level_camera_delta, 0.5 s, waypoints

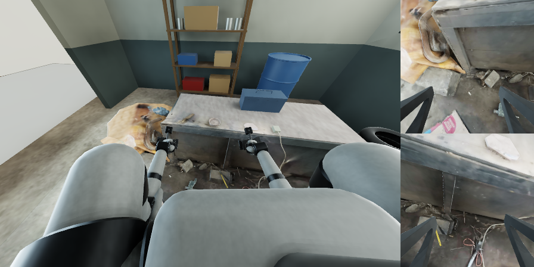R 338 621 526, 13 66 74, 97 -23 4, 89. L -227 616 526, -15 66 73, 98 22 0, 89. Base. Camera 1278, 0 71 70, 100 0 0

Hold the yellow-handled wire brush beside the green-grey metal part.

L500500500 B525500500
